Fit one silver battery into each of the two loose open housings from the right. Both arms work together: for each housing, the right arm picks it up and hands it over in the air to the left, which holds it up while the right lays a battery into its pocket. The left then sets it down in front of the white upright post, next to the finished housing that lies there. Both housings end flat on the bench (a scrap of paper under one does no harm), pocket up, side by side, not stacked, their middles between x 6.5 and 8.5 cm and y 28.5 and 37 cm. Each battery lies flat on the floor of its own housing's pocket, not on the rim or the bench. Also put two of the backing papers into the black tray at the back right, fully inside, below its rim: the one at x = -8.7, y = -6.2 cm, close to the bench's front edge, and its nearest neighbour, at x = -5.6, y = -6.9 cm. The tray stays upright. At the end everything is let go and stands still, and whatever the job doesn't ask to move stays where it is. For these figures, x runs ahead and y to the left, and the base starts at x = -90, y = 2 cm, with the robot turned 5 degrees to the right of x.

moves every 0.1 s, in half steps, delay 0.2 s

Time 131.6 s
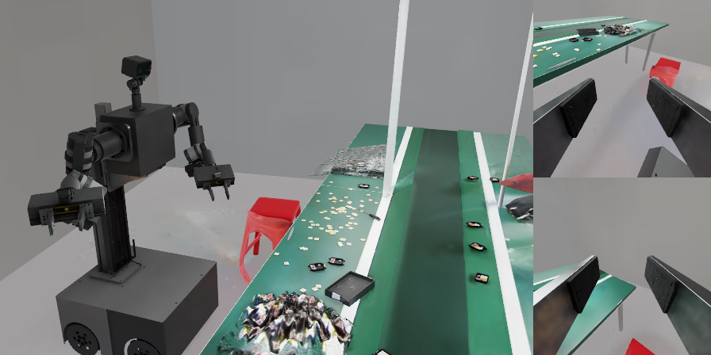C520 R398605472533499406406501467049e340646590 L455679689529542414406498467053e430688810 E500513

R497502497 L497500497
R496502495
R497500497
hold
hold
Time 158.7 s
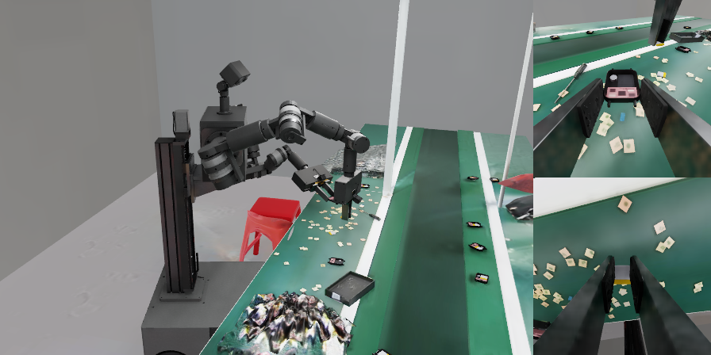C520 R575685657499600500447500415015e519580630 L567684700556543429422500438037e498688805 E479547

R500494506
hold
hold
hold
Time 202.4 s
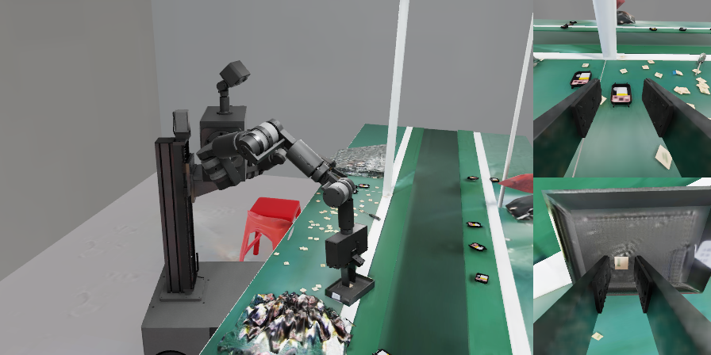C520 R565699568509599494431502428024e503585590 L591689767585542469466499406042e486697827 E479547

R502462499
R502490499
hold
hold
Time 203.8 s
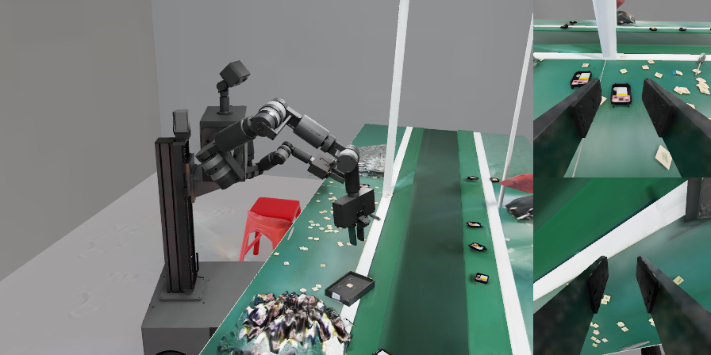C520 R577685613513599501423510437029e508574613 L591689767585542469466499406042e486697827 E479547

R433532701506518511500e499490632
R415540676500518511500e489498626
R406546645498518511500e481504618
R406546611496518512500e478508602
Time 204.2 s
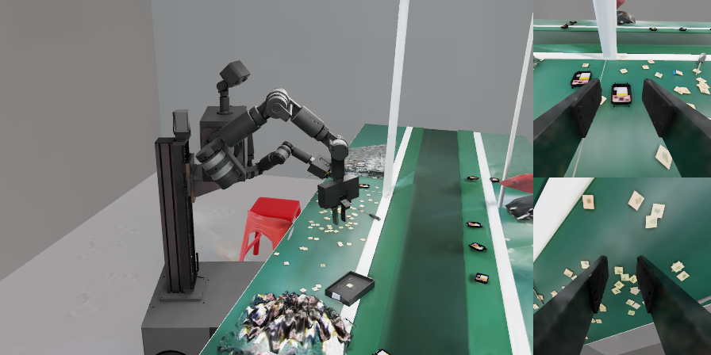C520 R566690658507600504414509450029e509571640 L591689767585542469466499406042e486697827 E479547

R415542582495516510500e477510583
R436532551496512506500e481508558
R461518527497508503500e486506533
R484506510e496502512
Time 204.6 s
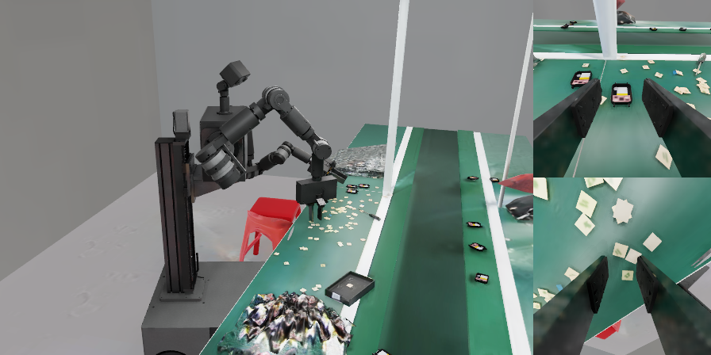C520 R547700681500600501408500461029e506572660 L591689767585542469466499406042e486697827 E479547

hold
hold
hold
hold
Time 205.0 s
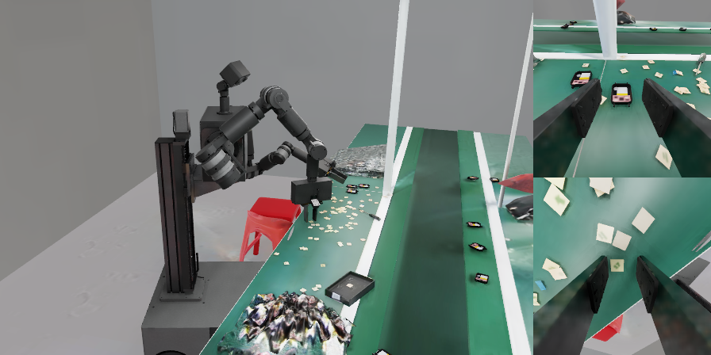C520 R544701683499600500407499464029e504573664 L591689767585542469466499406042e486697827 E479547

R503502503500500500495
R506504504500500500495
R503504503
R503504503
R503502503e513502483
R501504502e516502479
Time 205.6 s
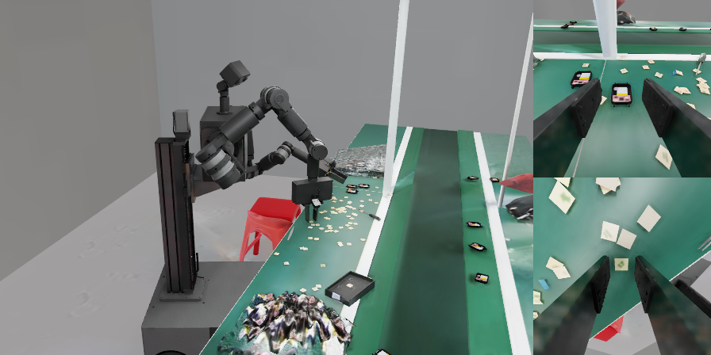C520 R545701684499600501407500464025e505573664 L591689767585542469466499406042e486697827 E479547

R500506500
R500506500
R500506500
R500504500
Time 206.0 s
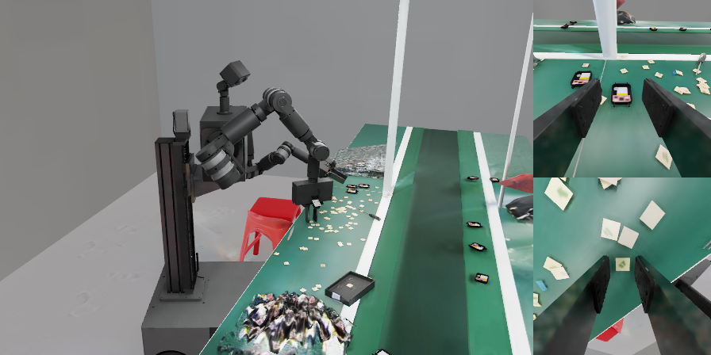C520 R545702684499600501407499464025e507574662 L591689767585542469466499406042e486697827 E479547

R500504500e511502483
Re512502481
R500502500
R500504500
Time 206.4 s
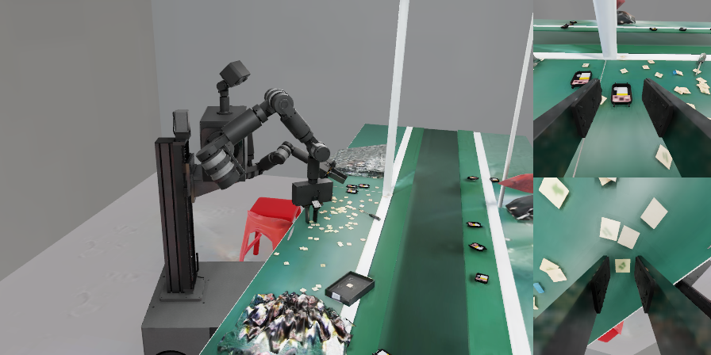C520 R545703684499600501407499465025e508574661 L591689767585542469466499406042e486697827 E479547

hold
hold
hold
R500498500
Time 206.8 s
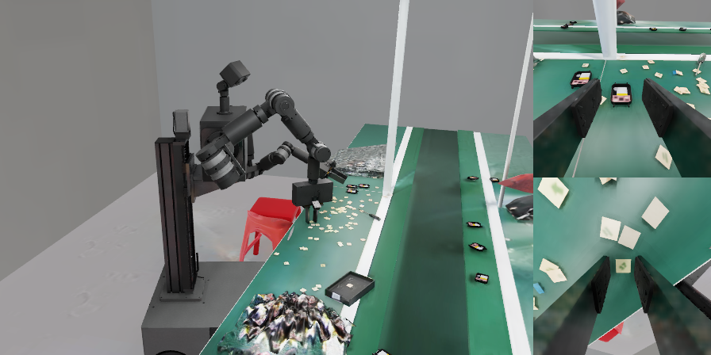C520 R545703684499600501406499465025e509575659 L591689767585542469466499406042e486697827 E479547

R499496498
R499496498
hold
R500498500500500500482
R500500500500500500482
R500500500500500500494
R500500500500500500494
R500500500500500500494
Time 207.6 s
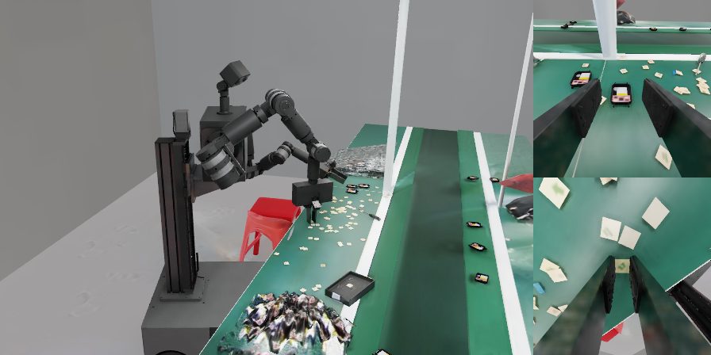C520 R545703684499600501407500465014e509575659 L591689767585542469466499406042e486697827 E479547

R500488500
R500476500
R503464484497496497490
R504458469496492495490
R506458453495492493490e478468463
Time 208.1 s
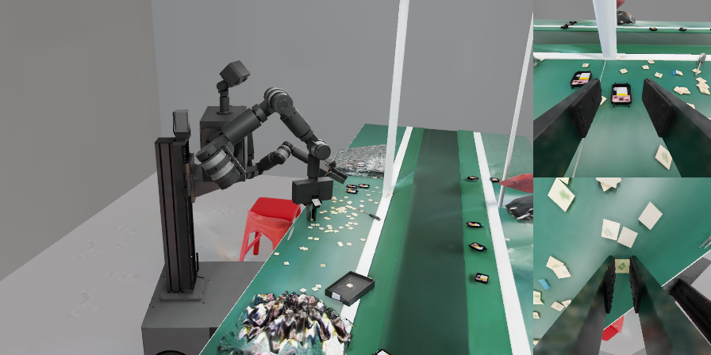C520 R545700683499600500407500464014e507573658 L591689767585542469466499406042e486697827 E479547

R508460442495492493490
R507476466497494497490
R504494492
hold
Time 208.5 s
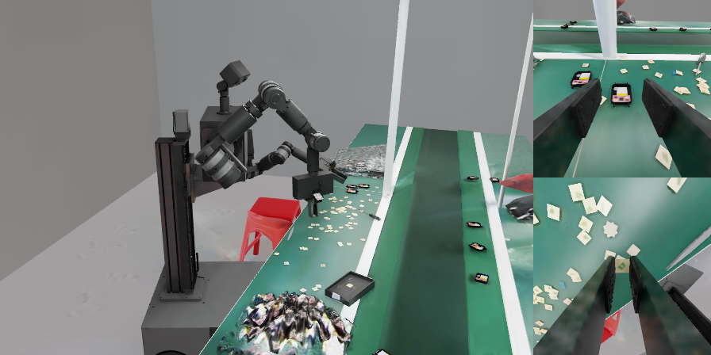C520 R546692675503600498409502458014e502567652 L591689767585542469466499406042e486697827 E479547

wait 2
R508496493502500499490e501498491
R531486474503498497490e507498472
R559478446504498494490e513498448
R579472414505496492490e517500424
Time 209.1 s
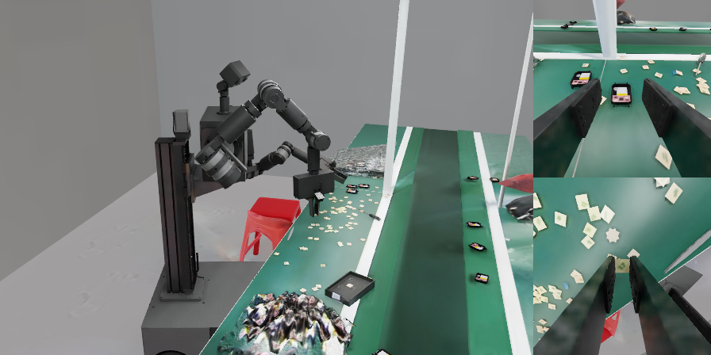C520 R548690672505600498410503457014e502566649 L591689767585542469466499406042e486697827 E479547

R588470380505496490490e516504405
R586472345503498490490e513510389
R572482314501498491490e507520380
R551496290498500494490e499528375
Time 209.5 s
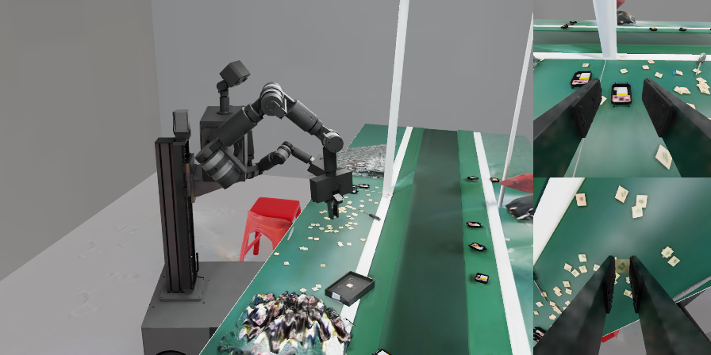C520 R566684651512599501412511454014e505567633 L591689767585542469466499406042e486697827 E479547

R520510275495502498490e489534376
R490522276494502500490e479538384
R464532290495500504490e472542395
R443538314496502506490e470540411
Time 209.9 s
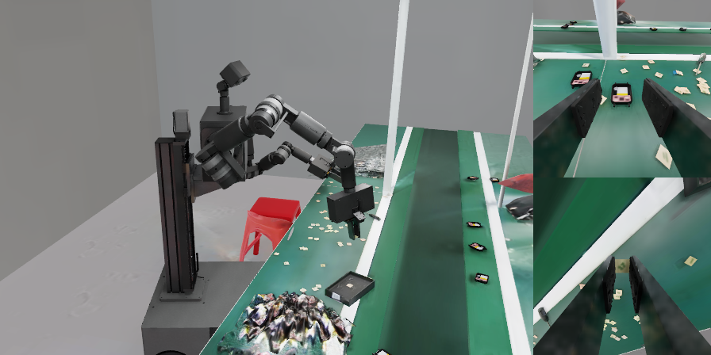C520 R575684606516599499413513452014e504573608 L591689767585542469466499406042e486697827 E479547

R436538347496502506490e470536428
R442530389496502506490e474528448
R464518436e485518471
R485508478e496508489
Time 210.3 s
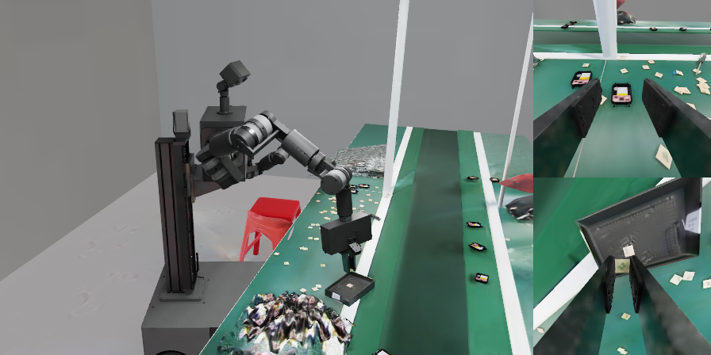C520 R565691571512599495413508451014e499580590 L591689767585542469466499406042e486697827 E479547

R499502496
hold
hold
hold
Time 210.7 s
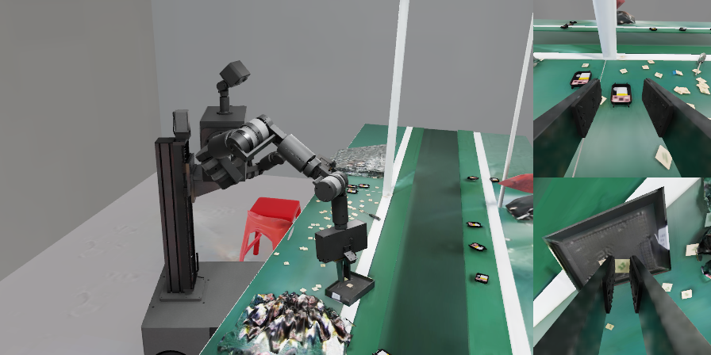C520 R560694562510599494413506452014e497582587 L591689767585542469466499406042e486697827 E479547

R508502493
R519506487
R516506490
R507516495
R502526499
